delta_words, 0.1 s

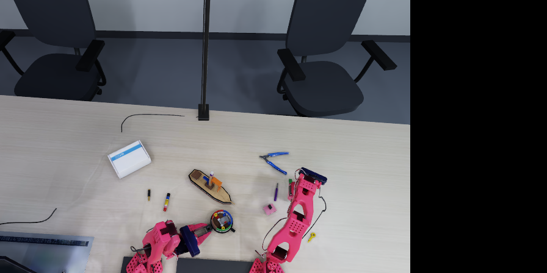R 331 844 314, 1 100 -1, 99 -1 -14, 11. L 27 860 213, 80 43 42, 46 0 -89, 19. Camera 878, 2 82 57, 100 -3 0

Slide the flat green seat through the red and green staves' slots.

R left 35 up 24 near 5 tipaway 1 ccw 3 close 11 L left 2 up 2 away 6 close 19
